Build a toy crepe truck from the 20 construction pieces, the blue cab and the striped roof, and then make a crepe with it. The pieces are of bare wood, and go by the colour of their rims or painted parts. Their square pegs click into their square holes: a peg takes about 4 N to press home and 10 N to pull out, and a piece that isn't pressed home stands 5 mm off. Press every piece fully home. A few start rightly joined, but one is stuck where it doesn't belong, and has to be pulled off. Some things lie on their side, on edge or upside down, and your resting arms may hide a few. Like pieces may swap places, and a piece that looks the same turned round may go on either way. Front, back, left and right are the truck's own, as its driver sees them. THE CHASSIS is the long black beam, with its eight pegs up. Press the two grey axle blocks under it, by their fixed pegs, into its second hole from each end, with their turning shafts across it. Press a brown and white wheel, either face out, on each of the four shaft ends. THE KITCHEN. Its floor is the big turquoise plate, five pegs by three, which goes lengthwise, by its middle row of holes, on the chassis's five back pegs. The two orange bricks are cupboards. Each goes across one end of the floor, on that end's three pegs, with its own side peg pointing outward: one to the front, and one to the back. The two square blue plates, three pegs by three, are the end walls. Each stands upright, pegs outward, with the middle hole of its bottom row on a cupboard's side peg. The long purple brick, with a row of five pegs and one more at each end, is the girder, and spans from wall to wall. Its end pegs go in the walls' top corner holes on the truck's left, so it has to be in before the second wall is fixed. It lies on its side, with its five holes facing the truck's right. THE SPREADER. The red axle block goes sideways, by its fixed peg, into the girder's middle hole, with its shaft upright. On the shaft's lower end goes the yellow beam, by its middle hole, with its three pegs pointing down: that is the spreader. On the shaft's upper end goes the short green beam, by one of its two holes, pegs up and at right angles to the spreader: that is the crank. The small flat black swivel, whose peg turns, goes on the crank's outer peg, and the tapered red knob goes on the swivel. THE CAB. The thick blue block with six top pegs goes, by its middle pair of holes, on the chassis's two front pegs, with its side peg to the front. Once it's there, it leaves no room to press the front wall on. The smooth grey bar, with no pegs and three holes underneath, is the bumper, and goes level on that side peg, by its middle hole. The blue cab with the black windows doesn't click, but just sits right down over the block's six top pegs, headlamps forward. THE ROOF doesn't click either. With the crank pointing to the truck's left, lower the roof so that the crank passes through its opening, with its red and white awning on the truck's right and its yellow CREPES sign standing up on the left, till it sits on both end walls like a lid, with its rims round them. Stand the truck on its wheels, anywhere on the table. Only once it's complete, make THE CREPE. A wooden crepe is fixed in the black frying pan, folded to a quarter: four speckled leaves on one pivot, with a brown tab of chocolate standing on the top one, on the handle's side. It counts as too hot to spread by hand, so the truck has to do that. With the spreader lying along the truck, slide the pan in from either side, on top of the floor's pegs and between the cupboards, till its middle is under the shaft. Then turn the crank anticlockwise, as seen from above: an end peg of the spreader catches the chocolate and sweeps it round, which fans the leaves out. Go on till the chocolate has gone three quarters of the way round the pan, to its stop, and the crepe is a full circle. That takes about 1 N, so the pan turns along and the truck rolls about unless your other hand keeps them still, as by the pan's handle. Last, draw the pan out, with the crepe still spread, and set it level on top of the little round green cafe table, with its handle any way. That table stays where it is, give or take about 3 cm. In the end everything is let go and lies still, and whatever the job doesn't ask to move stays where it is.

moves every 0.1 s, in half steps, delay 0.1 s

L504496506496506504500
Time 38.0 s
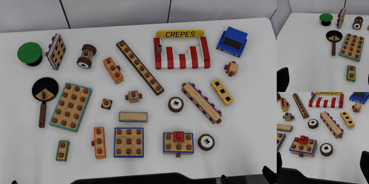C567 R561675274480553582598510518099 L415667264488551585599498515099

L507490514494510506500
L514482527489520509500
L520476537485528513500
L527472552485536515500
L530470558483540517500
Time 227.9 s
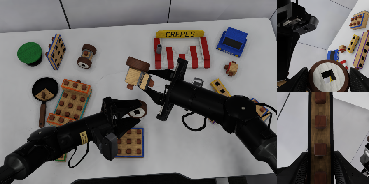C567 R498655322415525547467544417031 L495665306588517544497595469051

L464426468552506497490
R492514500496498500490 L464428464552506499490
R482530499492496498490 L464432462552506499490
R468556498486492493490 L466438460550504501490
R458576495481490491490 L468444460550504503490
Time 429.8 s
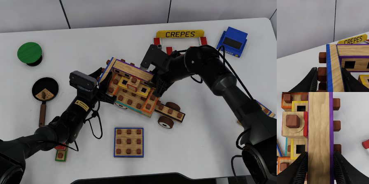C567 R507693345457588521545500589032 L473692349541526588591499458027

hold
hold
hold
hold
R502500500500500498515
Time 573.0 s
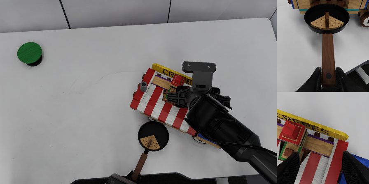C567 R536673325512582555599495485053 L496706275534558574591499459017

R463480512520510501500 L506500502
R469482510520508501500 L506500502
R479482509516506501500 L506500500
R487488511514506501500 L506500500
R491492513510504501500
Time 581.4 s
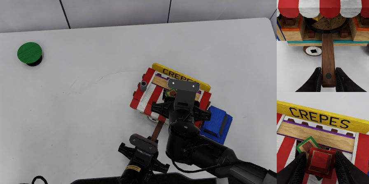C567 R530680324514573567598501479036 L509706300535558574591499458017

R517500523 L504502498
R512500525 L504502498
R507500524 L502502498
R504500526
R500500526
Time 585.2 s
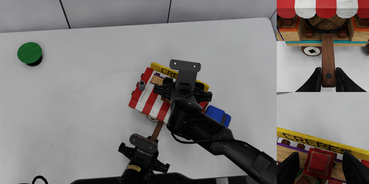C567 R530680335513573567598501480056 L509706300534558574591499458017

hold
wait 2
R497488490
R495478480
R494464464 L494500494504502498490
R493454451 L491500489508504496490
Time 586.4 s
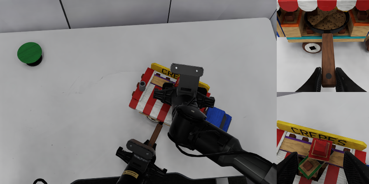C567 R529673329512573567598502480056 L507707295538555574589499455017

R498494496 L471496456
R498496498 L459494447
L455492447500492498490
L455490453502492498490
L466488474502492498490
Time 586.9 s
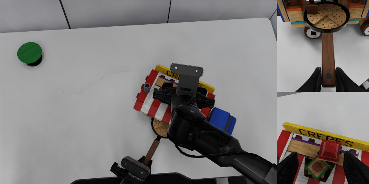C567 R529672328512573567598502480056 L502708282539557572588500453017

L467486482504490496490
L471484486504490496490
L471484486504490496490
L472482492504490496490
L476476501506490494490
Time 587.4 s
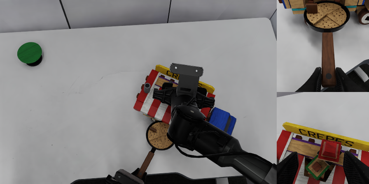C567 R529672328512573567598502480056 L499709276538559571588500453017

L478474505508490495490
L478474505508490495490
L478476505508490495490
L480476507508490495490
L481476511508490495490
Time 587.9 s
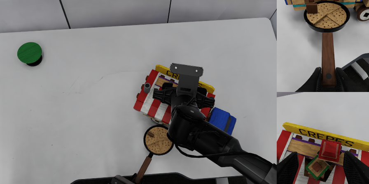C567 R529672328512573567598502480056 L498709273538559571588500453017

L485476515508490495490
L485476517508490495490
L487476519508490495490
L487476519508490495490
L487476519508490495490
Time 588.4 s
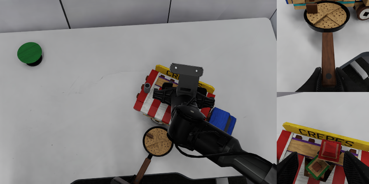C567 R529672328512573567598502480056 L497708273538558572589499454017

L489480515506492496490
L491488511504494498490
L496496506
L498500504
hold
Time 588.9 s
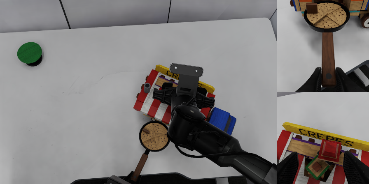C567 R529672328513573567598502480057 L496706275537555575590499457017

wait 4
R514496501496500500500 L482500507500498500490
R526492504494498500500 L461500514500494500490
R538486502490496499500 L440500524500490500490
R548478505490496501500 L430498532498488498490
R544476503492496504500 L434498530500488498490
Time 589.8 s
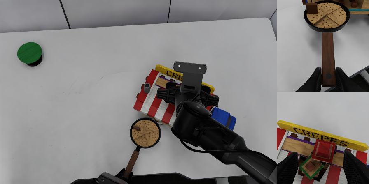C567 R533672329512577563598499482057 L487706279532556576592500462017

R544474501492494504500 L436498532500488498490
R544474499492492504500 L436498534500488498490
R548472499492492504500 L431498540498486498490
R534478498496494504500 L454498525498492498490
R532484494496492504500 L458502525498492498490
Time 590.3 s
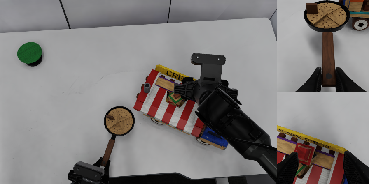C567 R542668329507581558599500488057 L471706287522556580596500474017

R537490488494490502500 L452502531498490498490
R545490487494488502500 L439504540496486498490
R533494490496490502500 L460502528498492498490
R531504484494490502500 L462504530498492500490
R533512478492488502500 L458502537498490500490
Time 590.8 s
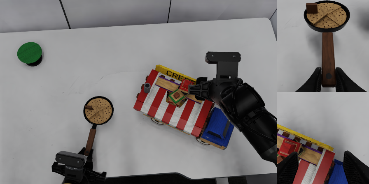C567 R548667327503584554600500494057 L460706293515557581598499483017

R540516474490486501500 L447502547496486498490
R538514474492484502500 L445504551496486500490
R534512472496482504500 L447504555496488500490
R532512474496482504500 L451504553498488500490
R526508476500482506500 L454502557498488498490
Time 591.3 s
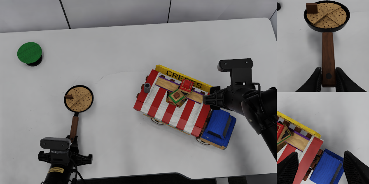C567 R556671321496588547600501507057 L445707306502558581600499498017

R523506479504482506500 L458500564498488498490
R521504479506484506500 L460500568498488498490
R519502481508484506500 L460502570496488500490
R517500483510484507500 L460504572496488500490
R515498485512484507500 L459504574496488500490
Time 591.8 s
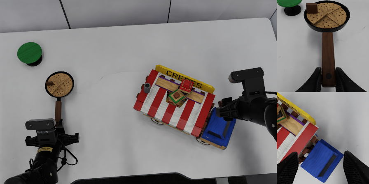C567 R560672316487588546598504520057 L434707319491560580599499511017

R508496493510490507500 L475504551498494500490
R508494495512492505500 L475504551498494500490
R510492493516492505500 L470504558498492500490
R515492491518488505500 L462504572498490498490
R510492495514492503500 L475502553498494500490
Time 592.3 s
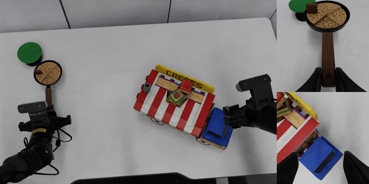C567 R562672314480584550596506529057 L425708331484560578598499520017

R508494496516492503500 L475502553498494500490
R510498493516494503500 L470504560498492500490
R513500491520492501500 L462504572496490500490
R508498496516496501500 L471502554498494500490
R508506495514496503500 L473502554498494500490
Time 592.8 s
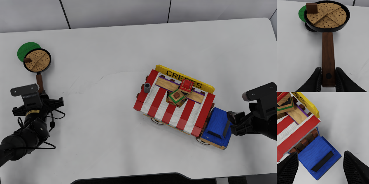C567 R563672311475580555593505536057 L418708342479561577596500527017

R509516491514496503500 L468504560498492498490
R509520487514496503500 L466504566496492500490
R507516490512498501500 L473504552498494498490
R507520490514500501500 L482512537498496498490
R507524490514500503500 L490520527
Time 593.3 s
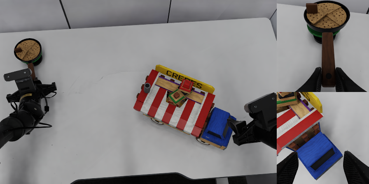C567 R563676309472577557592504540057 L411709352474561575595501532017

R507528490514500503500 L495522524498498498490
R506522492512500503500 L499518522
R506512496510502501500 L501508518
R506510498510504501500 L501502514
R506512496508504500500 L503498512
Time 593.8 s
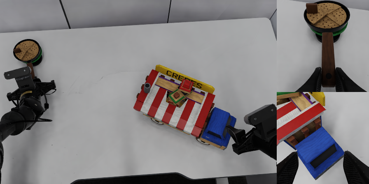C567 R563681306469573561590503543057 L410713354474563573594501533017

R506514496508506500500 L505496510
R506514496510506501500 L505496508
R508514496510506501500 L505496508
R508508498508506500500 L504498508
R506504502506506500500 L504500504
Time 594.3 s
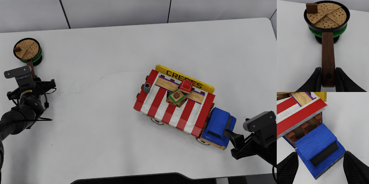C567 R564684305469570564590502543057 L411713355474562574594500533017

R506500502504506500500
R506500502504506500500
R506500502
R506500502
R504500502
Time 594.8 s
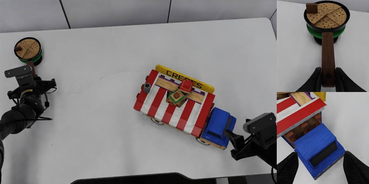C567 R564684305469570565591501542057 L411713355474562574595500533017

hold
hold
hold
hold
L498506500
L498510500
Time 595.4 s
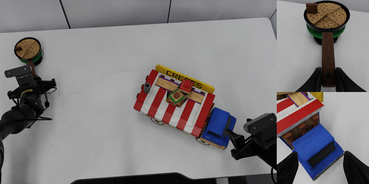C567 R564683305470569566591500540057 L411713355474562574595500533017

L498514500
L496514498
L496512498
L494510498
L494510498
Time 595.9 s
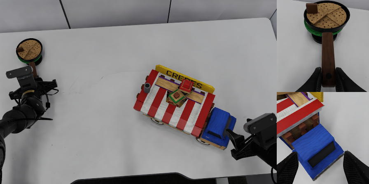C567 R564683305470569566591501540057 L411715356475562574595499532017

L494512496
L494510494
L496510494
L496508494500498500515
L496508494500498500515
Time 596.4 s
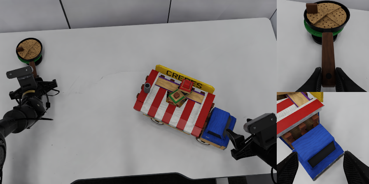C567 R564683305470569566592501540057 L411715356475561575595499532024

L496508492500498502511
L496510492
L496510492
L498506496
L503494486
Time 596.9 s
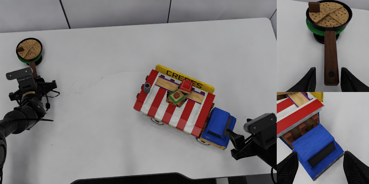C567 R564683305470569566592501540057 L410716355474561575594500533030

L507484476
L512468461
L519452453
L516462467
L509476485
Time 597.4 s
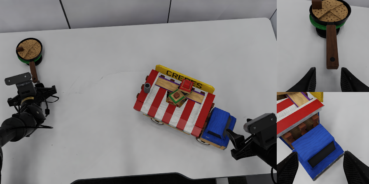C567 R564683305470569566592501540057 L412712348474562574594500533030

L504488496
L504490498
L504490500
L504490500
L504492500
